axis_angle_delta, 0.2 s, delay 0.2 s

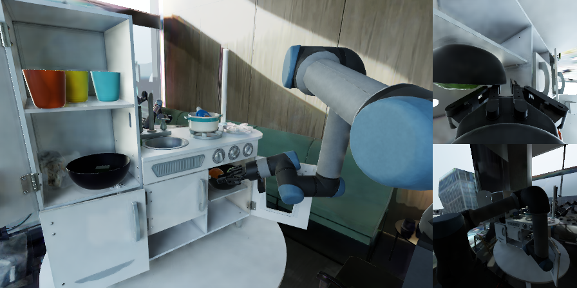R 675 -100 287, 75 55 -38, -61 79 -7, 23. Camera 61 507 692, 70 -65 -29, -67 -74 3

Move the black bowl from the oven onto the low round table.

position: 0.3 0.1 -0.3; rotation: -0.79 0.28 -0.55 0.1; gripper: 2.3
